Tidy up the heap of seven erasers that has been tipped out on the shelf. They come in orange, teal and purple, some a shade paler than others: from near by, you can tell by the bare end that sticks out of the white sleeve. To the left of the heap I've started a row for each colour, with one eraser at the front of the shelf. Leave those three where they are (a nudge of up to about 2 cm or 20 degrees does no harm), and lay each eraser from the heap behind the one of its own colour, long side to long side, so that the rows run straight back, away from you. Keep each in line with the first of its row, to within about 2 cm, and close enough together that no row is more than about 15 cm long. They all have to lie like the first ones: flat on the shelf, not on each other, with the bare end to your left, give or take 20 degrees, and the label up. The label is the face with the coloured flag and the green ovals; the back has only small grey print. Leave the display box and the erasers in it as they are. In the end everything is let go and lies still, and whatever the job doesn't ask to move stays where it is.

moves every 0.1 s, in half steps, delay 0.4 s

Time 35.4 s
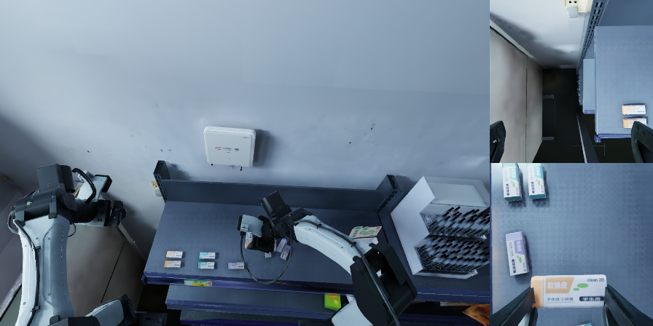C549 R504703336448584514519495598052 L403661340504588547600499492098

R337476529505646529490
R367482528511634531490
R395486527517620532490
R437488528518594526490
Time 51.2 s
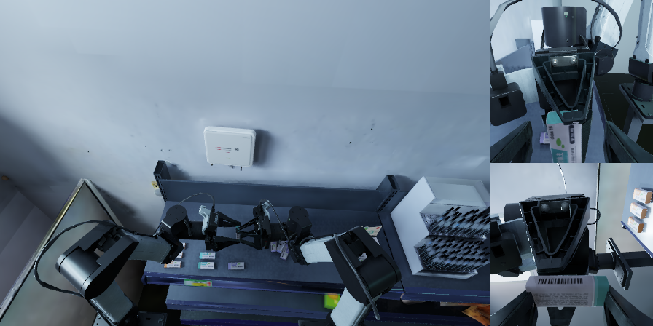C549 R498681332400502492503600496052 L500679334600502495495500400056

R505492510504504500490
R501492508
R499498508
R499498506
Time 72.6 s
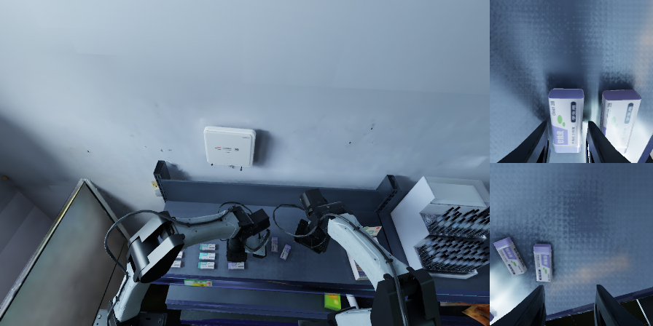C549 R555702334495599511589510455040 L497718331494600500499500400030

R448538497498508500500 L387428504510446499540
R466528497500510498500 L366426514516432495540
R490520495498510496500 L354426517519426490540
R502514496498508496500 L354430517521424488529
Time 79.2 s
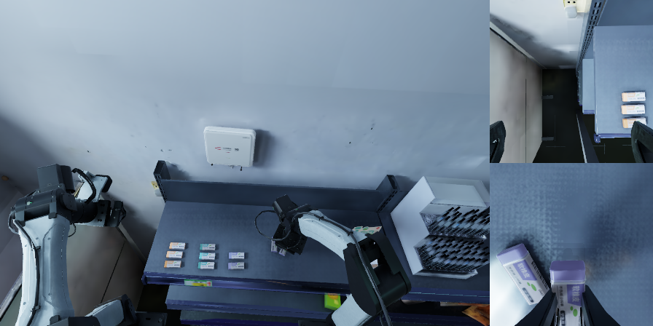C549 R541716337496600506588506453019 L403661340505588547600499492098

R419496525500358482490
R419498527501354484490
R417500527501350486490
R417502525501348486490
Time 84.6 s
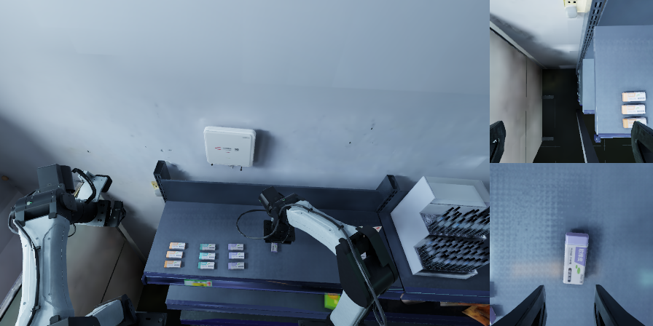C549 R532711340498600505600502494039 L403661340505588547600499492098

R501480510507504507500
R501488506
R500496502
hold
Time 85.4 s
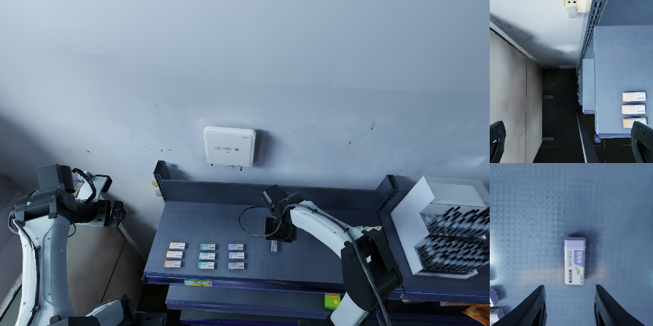C549 R532708342496600509599505488039 L403661340505588547600499492098

R505560494483502490500
R505574492479504488500
R505572492481502488500
R505564494485502491500
R502548496489502493500
R502536496490500495500
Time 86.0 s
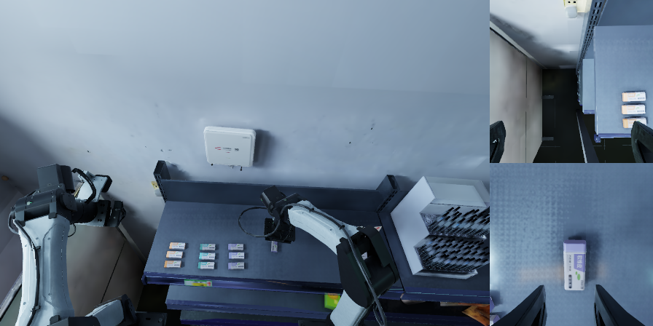C549 R532713342498600506599503488039 L403661340505588547600499492098

R502526496492500495500
R502522496494500495500
R502520496494500495500
R502520496494500495500
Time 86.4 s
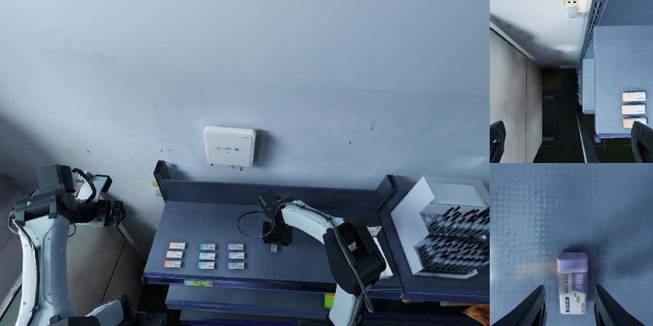C549 R532719342500600500599500487039 L403661340505588547600499492098

R503520494492500495500
R502516496494500497500
R500508498
hold
hold
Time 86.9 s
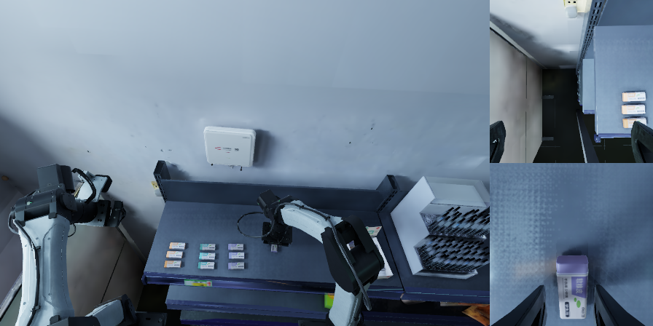C549 R532721342501600499599499486039 L403661340505588547600499492098

R500500502500500500471
R500500502500500500471
R500500502500500498486
R500500502500500498491
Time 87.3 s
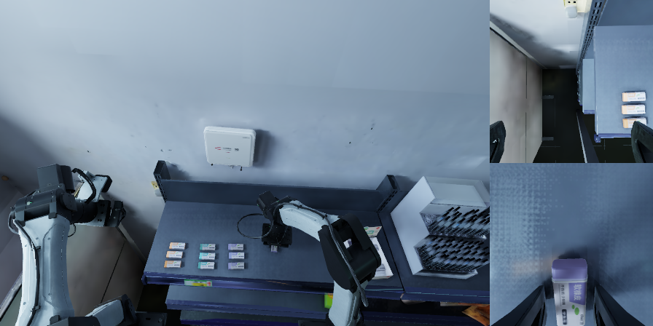C549 R533722341502600498599498486039 L403661340505588547600499492098

R500500502500500498491
R500500502500500498491
R497476508508500503490
R495454514515500507490
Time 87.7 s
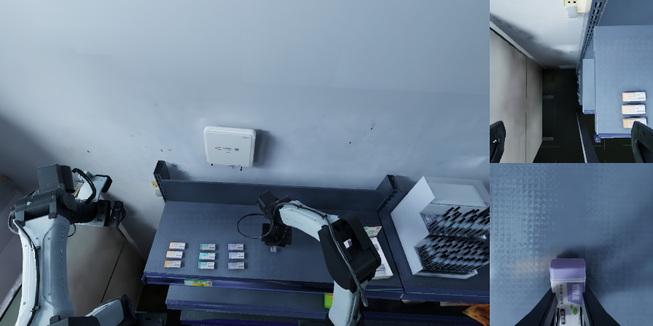C549 R532722341502600497599498486019 L403661340505588547600499492098

R493432513519500510490
R493410513523500512490
R472410524519462508490
R449420536514424501490
R428442546510388497490
R418470541507366493490
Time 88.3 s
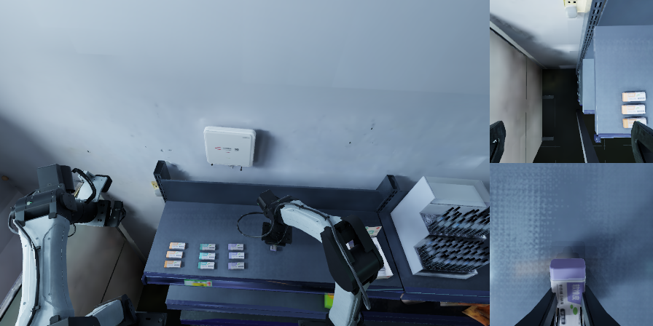C549 R532719342500600500599500486019 L403661340505588547600499492098

R419492533503354490490
R421496531503348490490
R419498527503346494490
R420502521502344496490
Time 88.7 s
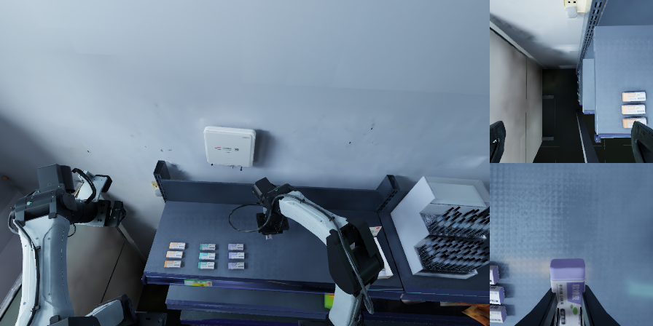C549 R525708347498600505598502519019 L403661340505588547600499492098

R421520505500358496490
R422534491498372498490
R442544473496412498490
R459546464498448498490
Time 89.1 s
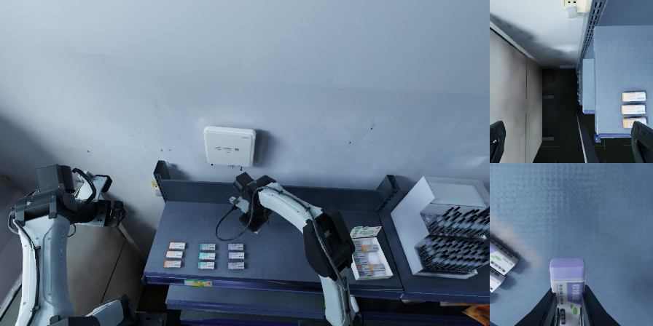C549 R512710352500600502562499578019 L403661340505588547600499492098

R477532470500474500490
R489526471500486500490
R496520478498492498490
R498512482500494498490
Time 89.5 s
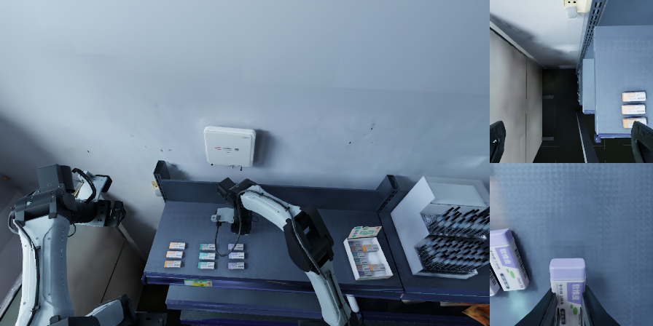C549 R502717351501600500511500599019 L403661340505588547600499492098

R495506486500494500490
R497504486500494500490
R497502488
R497502488
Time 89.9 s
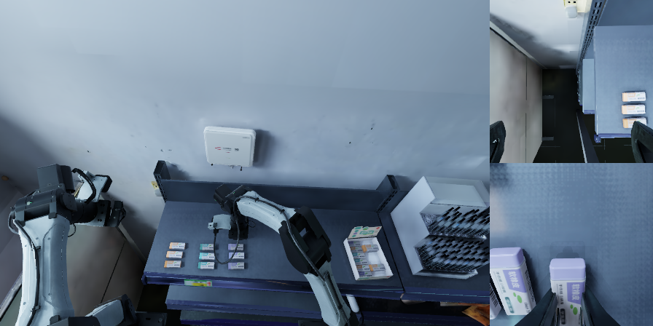C549 R500721349501600500506500600019 L403661340505588547600499492098

R497500490
R497496492
R499496494
R499496494
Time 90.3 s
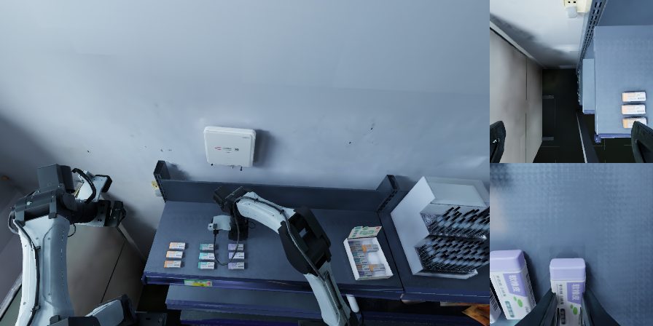C549 R500722348501600500505500600019 L403661340505588547600499492098

R499496494
R499496494
R498496496
R498496496
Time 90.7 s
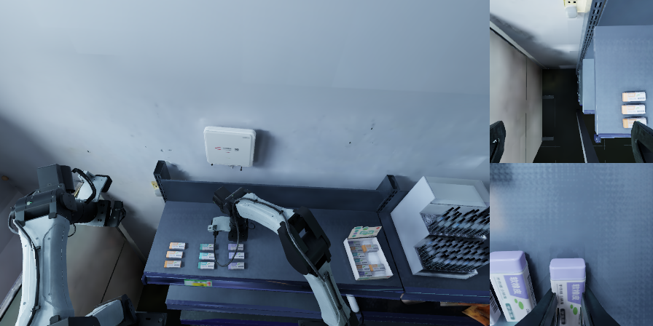C549 R500722348502600501504499600019 L403661340505588547600499492098

R498496498
R498496498
R498496498
R498496498
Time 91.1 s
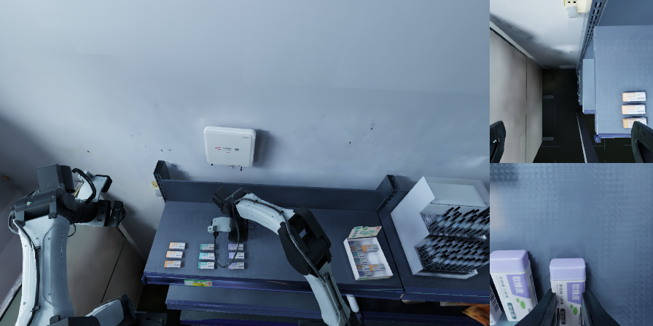C549 R500722347502600501503499600019 L403661340505588547600499492098

R498496498
R498496500
hold
R498498502
R498498502
R498498502500500500514
R500498502500500500511
R498498504502500500507
R499498506
R501498506
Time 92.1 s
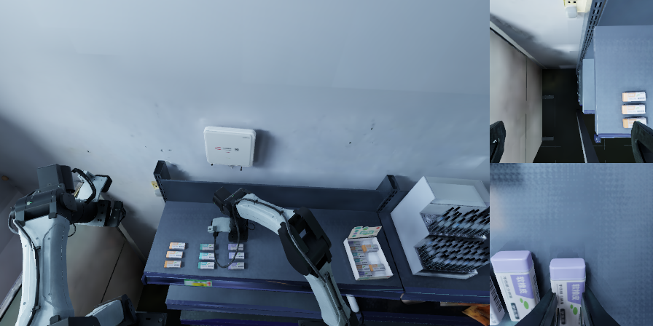C549 R500722347502600500503500600021 L403661340505588547600499492098

R501498506
R497478510506500503500
R495460512509500507500
R495436512513500509500
R495420512515500511500
R497414510515500511500
R497416510515500511500
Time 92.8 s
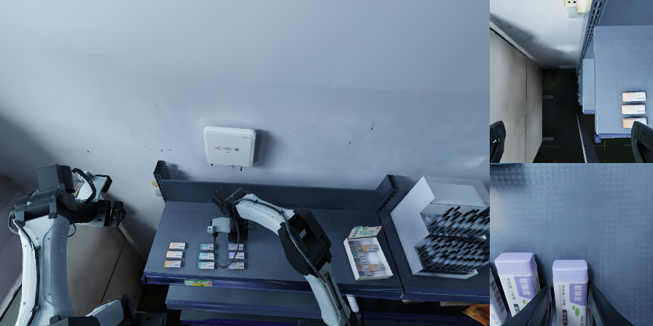C549 R499722347501600500503500600030 L403661340505588547600499492098

R504396502509502507540
R510370497504502500540
R530386475498500496540
R550416454495500493529
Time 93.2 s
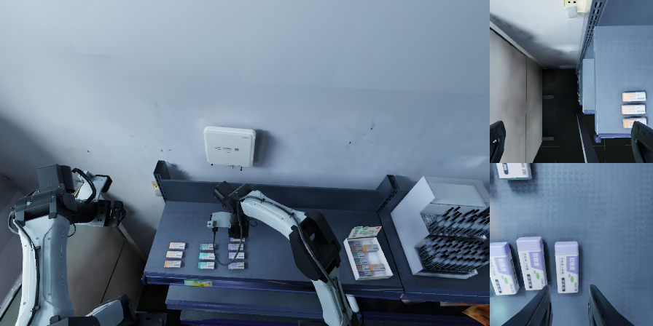C549 R499711347495600506503494600030 L403661340505588547600499492098

R550454454495500491517
R537478467497500494500
R522500482497500494500
R515508491497500494500
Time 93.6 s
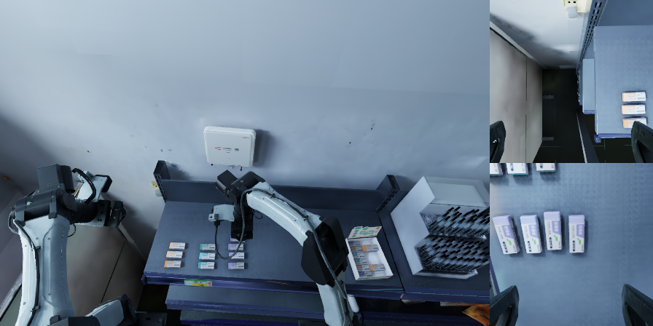C549 R503694343498600503503497600088 L403661340505588547600499492098

R508508497
R508506497
R508506497
R508506497
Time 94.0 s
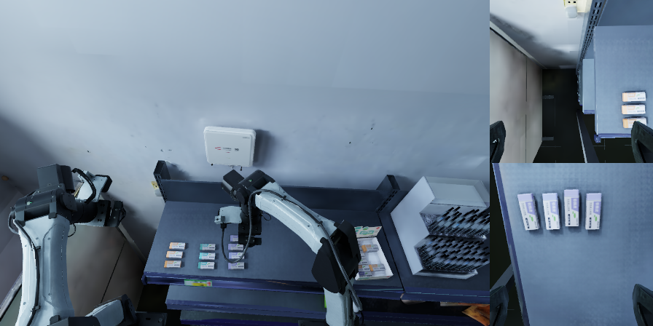C549 R508688338499600501503499600098 L403661340505588547600499492098

R506506499
R506504501
R504502500
hold
hold
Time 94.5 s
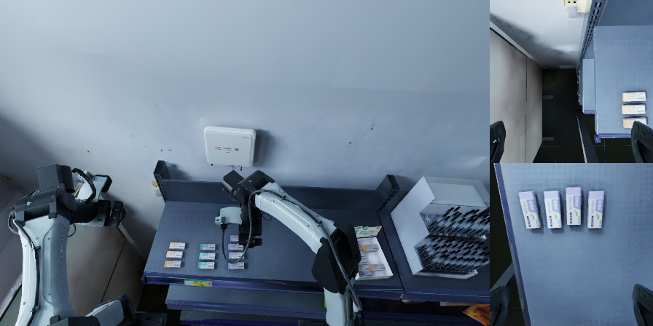C549 R508689337500600500503500600098 L403661340505588547600499492098

hold
hold
hold
hold
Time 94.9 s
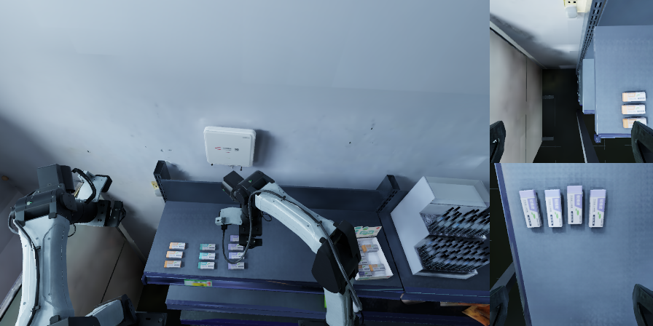C549 R509689337501600500503500600098 L403661340505588547600499492098

hold
hold
hold
hold
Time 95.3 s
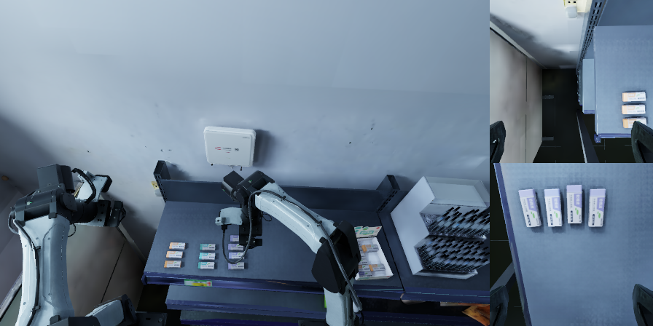C549 R509689337501600500503500600098 L403661340505588547600499492098

hold
hold
hold
hold
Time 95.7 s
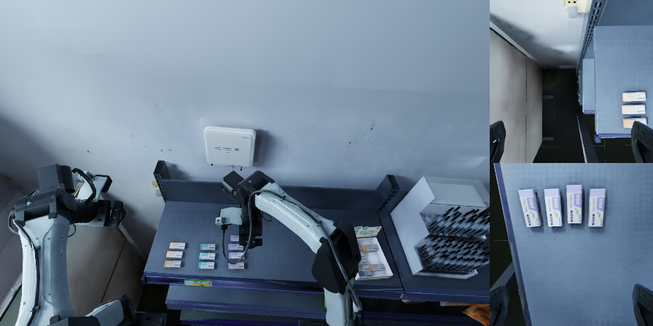C549 R509689337501600500503500600098 L403661340505588547600499492098

done
